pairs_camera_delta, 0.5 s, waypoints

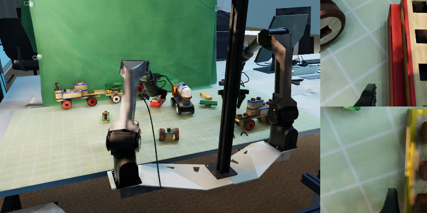R 351 -4 1267, 1 94 35, 100 -2 3, 58. L -20 -45 1377, 21 42 88, 96 10 -28, 78. Camera 499, 0 -93 -36

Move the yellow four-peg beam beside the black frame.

R: position x=-2 y=+26 z=+13 rotation rx=+0.9 ry=-0.7 rz=+0.2 grip=-1 | L: position x=+4 y=+1 z=+26 rotation rx=+0.8 ry=+0.2 rz=+0.0 grip=+1
